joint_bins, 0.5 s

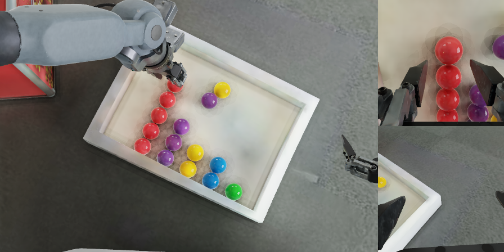R joints -120 49 44 114 33 -3 -7, 310 -340 240, 79 21 -58, 27 -96 1, 101. L joints -8 -71 96 -68 -129 34 -20, 434 47 80, -4 -16 -99, -40 -90 17, 50. Camera 122 -8 1188, 19 1 -98, 4 -100 0

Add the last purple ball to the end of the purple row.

128 128 128 128 128 128 128 255 127 107 125 115 85 104 77 126
